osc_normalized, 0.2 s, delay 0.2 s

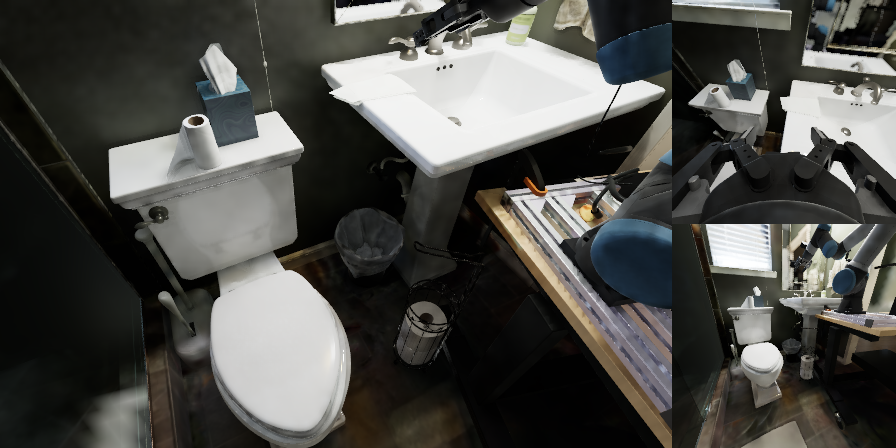R 304 -292 1102, 32 -72 -61, -90 -43 4, 85. Camera 565 273 1275, -11 -68 -72, -99 16 0

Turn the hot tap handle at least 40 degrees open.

[0.015, -0.208, 0.003, -0.022, 0.160, 0.121, -1.00]
